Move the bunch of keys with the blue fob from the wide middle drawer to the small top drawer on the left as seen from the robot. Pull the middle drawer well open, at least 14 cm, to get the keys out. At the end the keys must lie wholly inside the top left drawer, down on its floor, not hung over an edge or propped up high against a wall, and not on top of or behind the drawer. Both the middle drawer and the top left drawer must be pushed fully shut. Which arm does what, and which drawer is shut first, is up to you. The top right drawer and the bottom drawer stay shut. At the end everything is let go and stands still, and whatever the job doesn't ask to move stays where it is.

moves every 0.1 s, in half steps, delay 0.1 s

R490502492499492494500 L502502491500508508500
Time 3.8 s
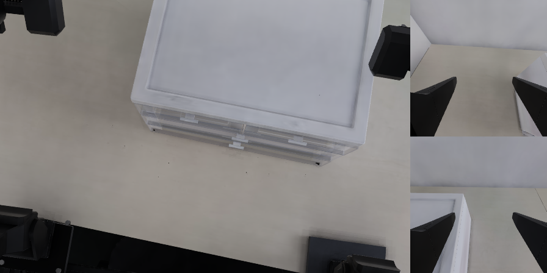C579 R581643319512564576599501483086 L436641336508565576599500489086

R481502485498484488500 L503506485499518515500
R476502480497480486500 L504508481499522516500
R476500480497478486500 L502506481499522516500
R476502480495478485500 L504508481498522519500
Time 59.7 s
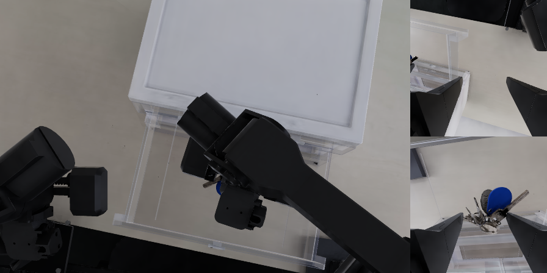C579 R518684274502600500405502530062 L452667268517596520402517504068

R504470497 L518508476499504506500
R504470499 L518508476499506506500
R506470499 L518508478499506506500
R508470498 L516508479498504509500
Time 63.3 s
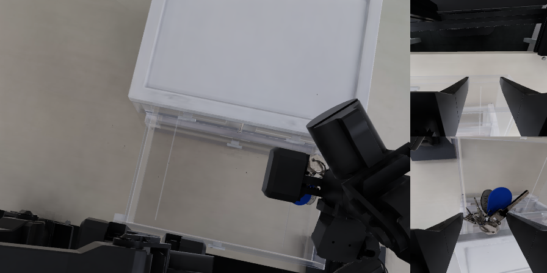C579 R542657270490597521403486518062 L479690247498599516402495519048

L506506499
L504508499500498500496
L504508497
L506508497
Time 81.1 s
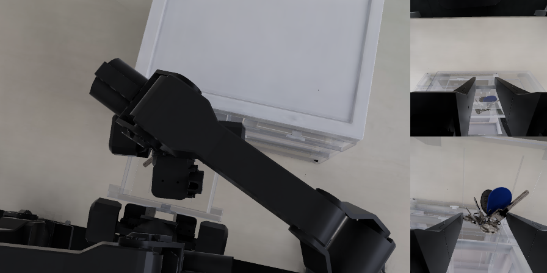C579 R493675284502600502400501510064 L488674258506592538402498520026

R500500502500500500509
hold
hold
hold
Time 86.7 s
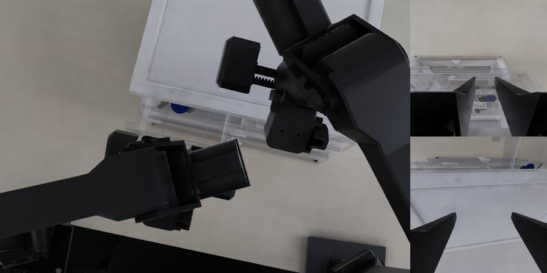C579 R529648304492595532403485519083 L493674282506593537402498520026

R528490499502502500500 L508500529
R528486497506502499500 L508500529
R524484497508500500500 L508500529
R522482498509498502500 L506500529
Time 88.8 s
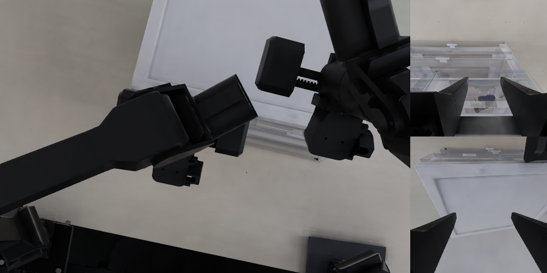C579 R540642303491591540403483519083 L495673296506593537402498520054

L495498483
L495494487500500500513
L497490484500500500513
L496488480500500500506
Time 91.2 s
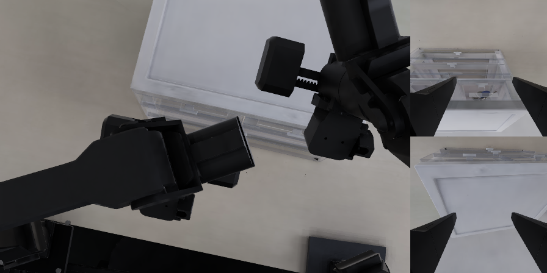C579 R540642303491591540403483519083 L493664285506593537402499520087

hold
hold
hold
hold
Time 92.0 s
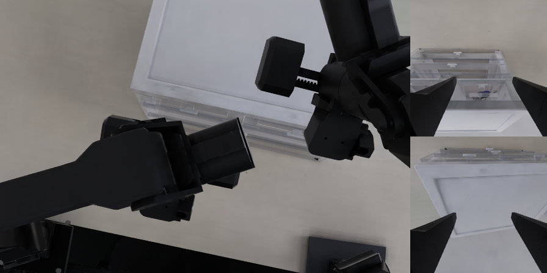C579 R540642303491591540403483519083 L493664285506593537402499520087

hold
hold
hold
hold
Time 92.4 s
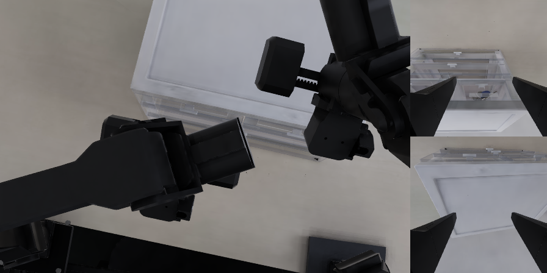C579 R540642303491591540403483519083 L493664285506593537402499520087

done
